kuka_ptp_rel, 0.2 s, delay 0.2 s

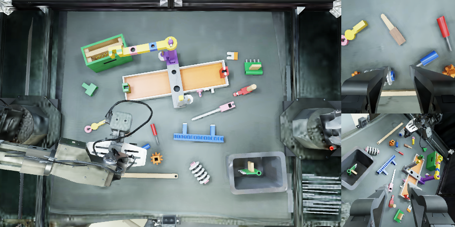R joints 11 -66 32 -7 78 147, -8 -303 341, -3 70 -71, 72 51 47, 32. L joints -15 7 20 8 70 -102, -65 144 83, 16 9 -98, -12 -99 -11, 32. Camera -5 -7 717, 7 1 -100, 1 -100 0

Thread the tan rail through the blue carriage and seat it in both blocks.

R: PTP_REL {A1 0.65, A2 -0.28, A3 0.25, A4 -0.78, A5 -0.16, A6 0.51}
R: GRIP(31.8)
L: PTP_REL {A1 -1.11, A2 0.10, A3 -0.38, A4 -0.57, A5 -0.34, A6 6.80}
L: GRIP(36.6)
